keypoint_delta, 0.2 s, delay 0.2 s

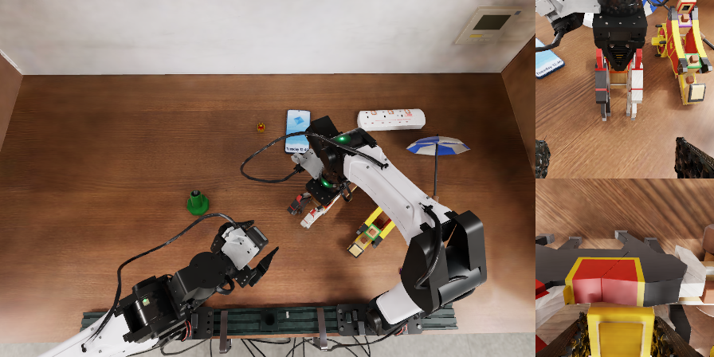R 152 755 281, 1 100 1, 74 -2 68, 31. L -4 656 147, 67 41 61, 67 1 -74, 74. Camera 860, 1 92 39, 100 -1 0

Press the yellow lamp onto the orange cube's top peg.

R501498500487500491509499511 L500500500497500503503500497
